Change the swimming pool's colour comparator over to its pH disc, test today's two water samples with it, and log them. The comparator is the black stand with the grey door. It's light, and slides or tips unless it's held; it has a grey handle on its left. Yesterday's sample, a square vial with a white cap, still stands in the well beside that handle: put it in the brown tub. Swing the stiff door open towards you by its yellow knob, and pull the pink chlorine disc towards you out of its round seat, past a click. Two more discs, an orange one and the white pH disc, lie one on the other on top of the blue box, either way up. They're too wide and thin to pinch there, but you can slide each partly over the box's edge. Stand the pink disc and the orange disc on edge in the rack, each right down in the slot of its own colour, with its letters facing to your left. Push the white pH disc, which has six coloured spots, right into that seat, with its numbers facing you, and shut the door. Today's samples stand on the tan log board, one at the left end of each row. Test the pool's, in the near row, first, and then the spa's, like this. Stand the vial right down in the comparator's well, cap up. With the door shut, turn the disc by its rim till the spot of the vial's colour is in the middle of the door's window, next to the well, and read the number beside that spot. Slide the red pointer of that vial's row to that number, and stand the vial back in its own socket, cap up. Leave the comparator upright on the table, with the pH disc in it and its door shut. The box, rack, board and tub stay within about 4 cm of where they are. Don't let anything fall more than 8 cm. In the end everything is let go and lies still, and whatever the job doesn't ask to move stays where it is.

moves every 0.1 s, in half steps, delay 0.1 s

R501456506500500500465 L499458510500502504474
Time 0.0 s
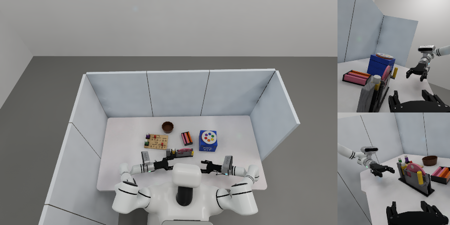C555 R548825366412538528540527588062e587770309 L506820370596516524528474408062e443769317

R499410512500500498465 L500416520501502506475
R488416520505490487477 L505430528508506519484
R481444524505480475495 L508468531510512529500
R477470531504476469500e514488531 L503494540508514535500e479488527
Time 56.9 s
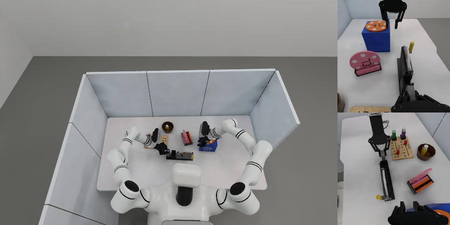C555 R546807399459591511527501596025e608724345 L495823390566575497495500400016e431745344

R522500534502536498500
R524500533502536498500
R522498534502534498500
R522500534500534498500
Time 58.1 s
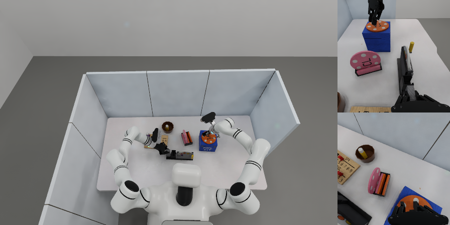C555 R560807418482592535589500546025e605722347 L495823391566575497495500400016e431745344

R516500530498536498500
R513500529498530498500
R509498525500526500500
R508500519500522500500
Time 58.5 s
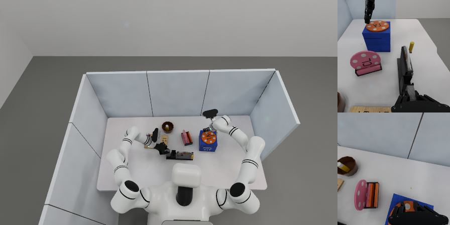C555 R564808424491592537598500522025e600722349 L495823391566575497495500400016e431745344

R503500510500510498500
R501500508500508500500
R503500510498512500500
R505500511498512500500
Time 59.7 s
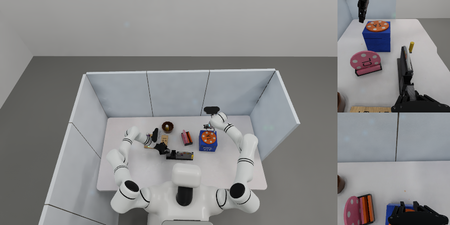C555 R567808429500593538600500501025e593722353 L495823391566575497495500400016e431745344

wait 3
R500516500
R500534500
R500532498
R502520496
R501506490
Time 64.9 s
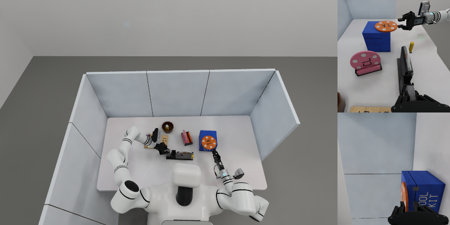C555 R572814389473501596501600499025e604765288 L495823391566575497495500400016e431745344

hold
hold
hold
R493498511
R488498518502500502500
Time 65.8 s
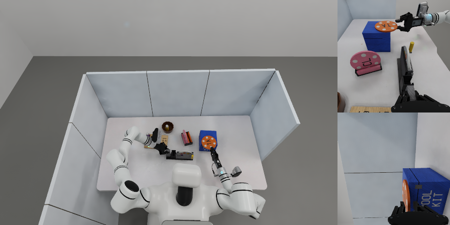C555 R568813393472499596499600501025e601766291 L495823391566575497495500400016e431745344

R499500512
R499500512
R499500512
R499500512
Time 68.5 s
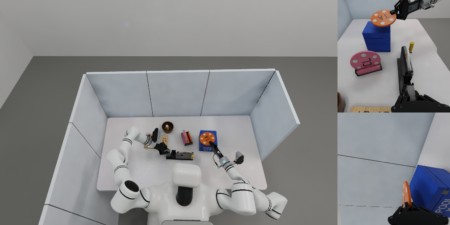C555 R564801400458520588524596489006e621750290 L495823391566575497495500400016e431745344

R491478511489476471495
R491478513490476469495
R489480511492474469495
R490478513494474468495
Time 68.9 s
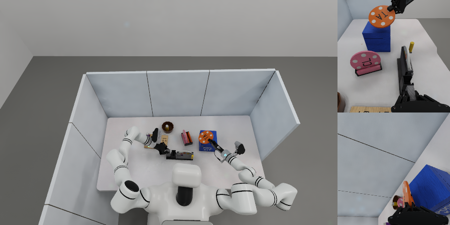C555 R562798402450537578545588487006e628738298 L495823391566575497495500400016e431745344

R486478516498476468495
R484480516500478468495
R480486515500478466495
R478486517500478466495
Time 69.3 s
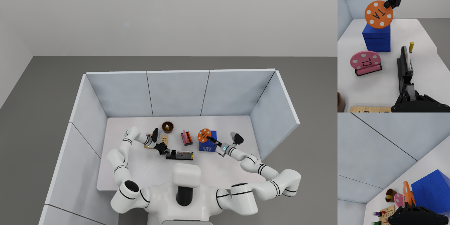C555 R559795404448550569565576494006e631727310 L495823391566575497495500400016e431745344

R472488519504480465495
R470490522506482465495
R462500521508486465495
R458504523510488465495
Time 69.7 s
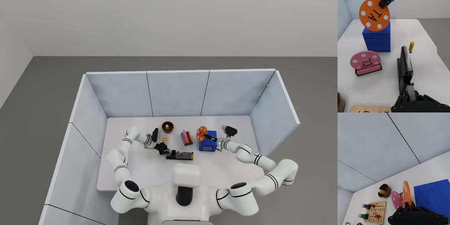C555 R555793409454562564582557504006e628723320 L495823391566575497495500400016e431745344

R450508522508488465495
R450508522508488465495
R447504524508488465495e438526568
R449510524506488463495e428518569
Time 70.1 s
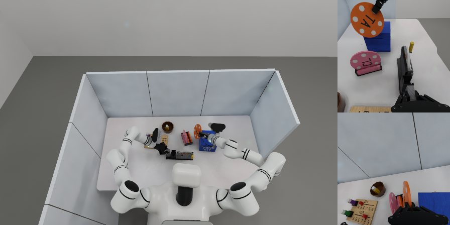C555 R547795413467569564593533513006e619728332 L495823391566575497495500400016e431745344

R447510524504486465495
R445512525502486466495
R456528521501488472495
R461540513500490480495
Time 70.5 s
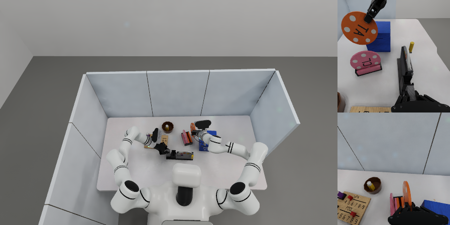C555 R539799419480574564597509521006e605729345 L495823391566575497495500400016e431745344

R477544509498494484495
R482522504499494492495
R490518501e489522495
R498524500e495528491
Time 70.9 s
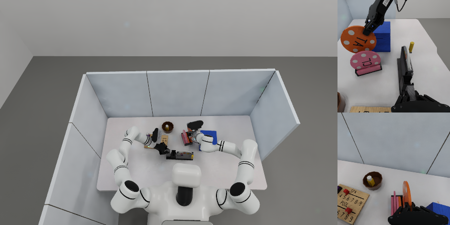C555 R534805421484577562597500525006e596731348 L495823391566575497495500400016e431745344

R502530496
R502522498
R502518500
R500516500
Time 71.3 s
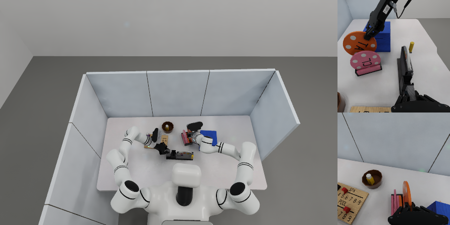C555 R534809421484577562597501525006e595735347 L495823391566575497495500400016e431745344

R500514498
R500512498
R502514498
R502512498
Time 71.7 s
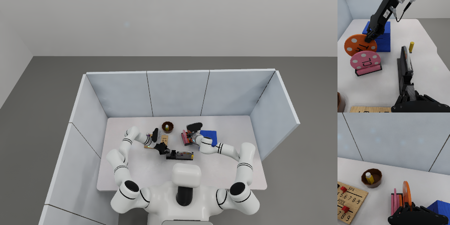C555 R534812421484577562597500525006e595736347 L495823391566575497495500400016e431745344

R502508498
hold
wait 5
R500504500
R500510500
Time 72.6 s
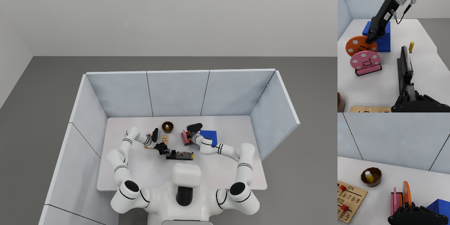C555 R534813420484577562597500525006e595737346 L495823391566575497495500400016e431745344

R500512498
R500512498
R500510500
R500508500
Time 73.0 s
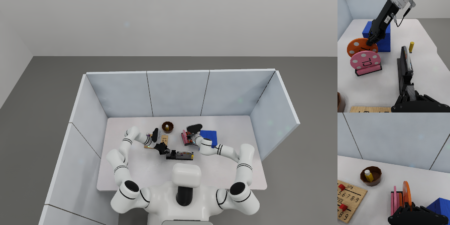C555 R535815420484577562597500525006e594738346 L495823391566575497495500400016e431745344

R500508498
R500510498
R500512500
R500512500
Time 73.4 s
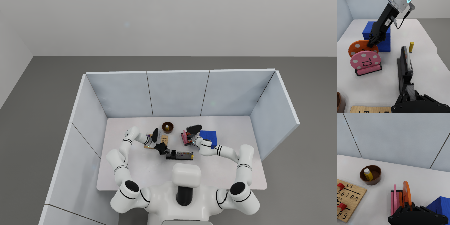C555 R535817420484577562597500525006e594740345 L495823391566575497495500400016e431745344

R500512500
R500510500
R498508500
R498510498
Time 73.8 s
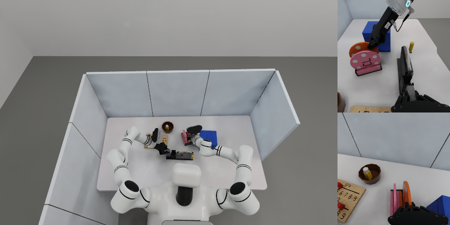C555 R535819420484577562597500525006e594741345 L495823391566575497495500400016e431745344

R500510498
R500512500
R500510500
R500510498
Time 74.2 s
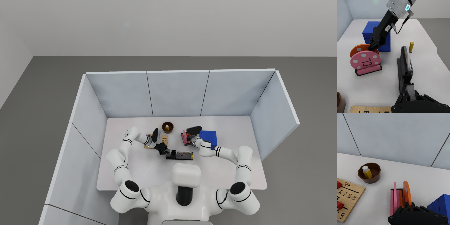C555 R535821420484577562597500525006e593742344 L495823391566575497495500400016e431745344

R500504500
hold
hold
hold
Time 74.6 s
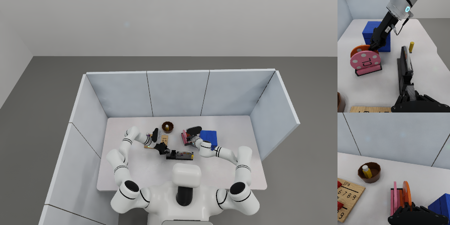C555 R535822420483576562597500525006e593742344 L495823391566575497495500400016e432745344

R500502500500500500521 L500500500500502500523
R500502500500500500521 L500500500500502500523
R500500498500500500516 L502500500498500500519
L506498497
L506498497
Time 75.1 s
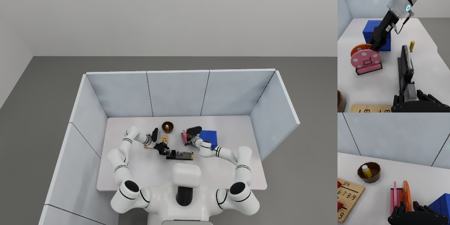C555 R535822420484577562597500525025e593742344 L494823391565576497495500400037e432745344

L504498498
L504498498
R504460479500498498500 L500458500500496500500
R507422457500494498500 L494420503500492500500
R501428462498480498500 L473438511502480504500
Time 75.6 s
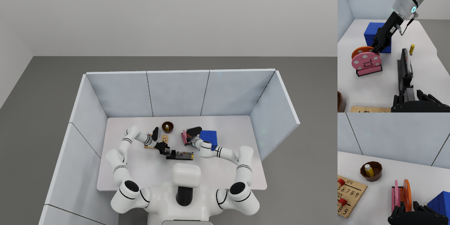C555 R534818416483577561596500527025e595740344 L496818391566575498498499400038e429744343

R497454472496470498500 L459476515503468506500
R489466477496466498500e538460497 L456498515503466506500
R485470476496464497500e530462498 L456500515500464504500
R485476476494464499500 L457500515498464504500
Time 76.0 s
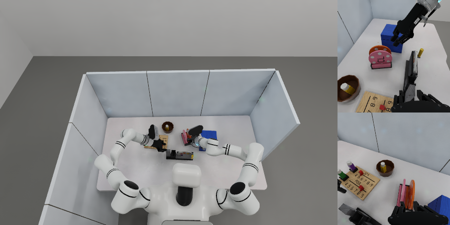C555 R532809409471579554588499548025e604731344 L489812394562577513520499402038e417743335

R485480476496464498500 L459502515499466506500
R487482479496466498500 L459500515501466506500
R487486477496466497500 L459498515500464504500e478506464
R487488479498466496500 L459500515498464504500e484508470
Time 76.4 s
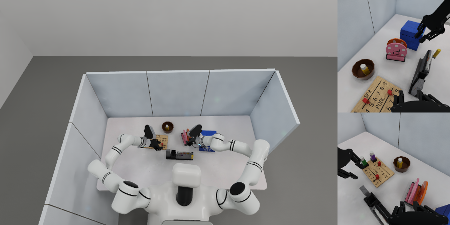C555 R529806403460582541571500570025e607723345 L481812398555579527546499411038e411743328

R487492477498464498500e502488500 L461500515498466504500
R489496477496466498500e502502500 L463498514498466504500
R489498473496468498500 L461498515499466506500
R488504469496466497500 L463500514499466506500
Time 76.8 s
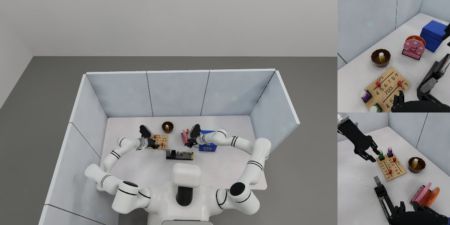C555 R526805398453584528549499587025e607720345 L474812401544581539568499427038e409745324

R487504471496464497500 L463500514498466504500
R485504472496464498500 L463502512498466504500
R482502470498464498500 L467500512498466502500
R484504468498464496500 L467502514496466502500
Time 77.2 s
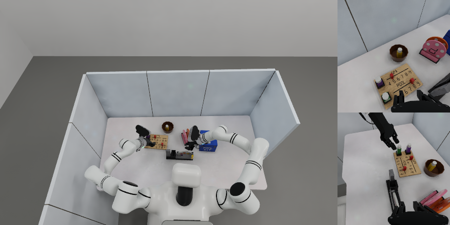C555 R525806392450586513524499597025e605722347 L465811405530583548585500448038e409746322

R484502470498464496500 L468506518496466502500
R488500483498480498500 L471514524498468502500e531530506
R491498495 L477518523498470500500e533532504
R496498500 L488518514498478498500
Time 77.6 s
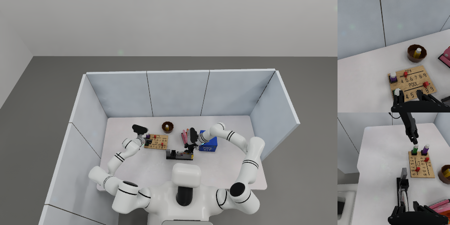C555 R523807387451587502505500600025e601723349 L458813409516584552596501471038e413750323

R496498502 L493514513500486500500
R496498502 L491514513500488500500
R496496502 L493514511500490500500
R496496500 L495510509500492500500
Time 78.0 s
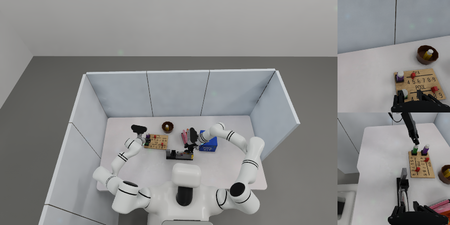C555 R523807387451587502505500600025e601723349 L455816412509584554598500482038e417753324

R498496500 L499508508500494500500
R498498502 L499508506500494500500
R498498502 L499508506500494498500
R498498502 L499508506500494498500
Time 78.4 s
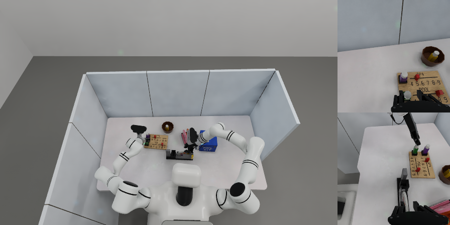C555 R523807387451587502505500600025e601723349 L453818414507584554599501487038e419754325

R498498502 L499506506500494500500
R498498502 L500502504
R498498502
R498498502
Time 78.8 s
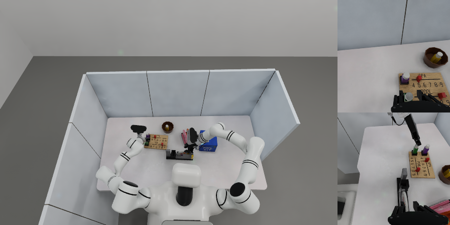C555 R523807387451587502505500600025e601723349 L453819415505584555600500490038e420755325

R498498502
R498498502
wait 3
L502514500
L504526500
L504530500
L502520500
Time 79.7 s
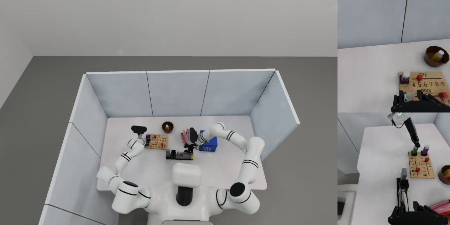C555 R523807387451587502505500600025e601723349 L453822415505584554600500490038e421756325

L502516500
L500516500
L500516498
L500514500
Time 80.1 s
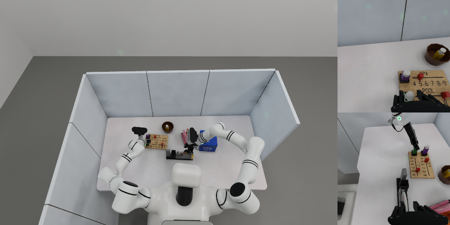C555 R523807387451587502505500600025e601723349 L453826415505584554600500490038e422757324

L500514500
L500512498
L500508498
hold
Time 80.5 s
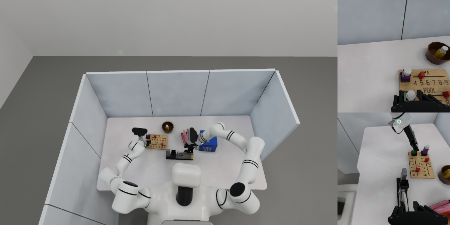C555 R523807387451587502505500600025e601723349 L453828415505584554600500490038e422758324

hold
hold
L500500500500500500462
L500500500500500500462
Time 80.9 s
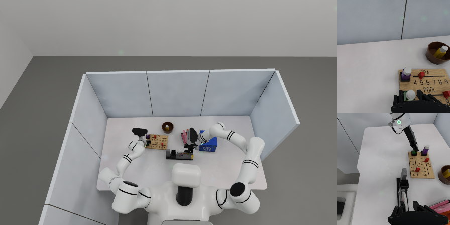C555 R523807387451587502505500600025e601723349 L454828415505584554600500490032e422758323

L500500500500500500475
L500500500500500500481
L500500500500500500481
L500500500500500500481
L500478500
L500456500
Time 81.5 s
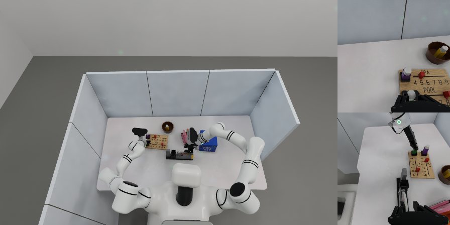C555 R523807387451587502505500600025e601723349 L454828415505584554600500490020e422757324

L500426502500516500490
L500410502500532500490
L506418501502538500490
L517438494500538500490
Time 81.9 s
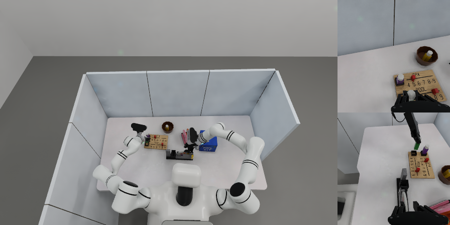C555 R523807387451587502505500600025e601723349 L455814414514584552597500475020e416751326

L537460488500538500490e487478510
L547470488502536500490e497488510
L558484479498538498490
L560484479498540498490
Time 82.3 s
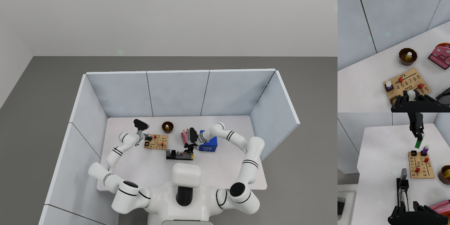C555 R523807387451587502505500600025e601723349 L464807411528584547586500448020e413746328

L556484481500538500490
L558486479500538500490
L558484481500538498490
L558484481500538498490
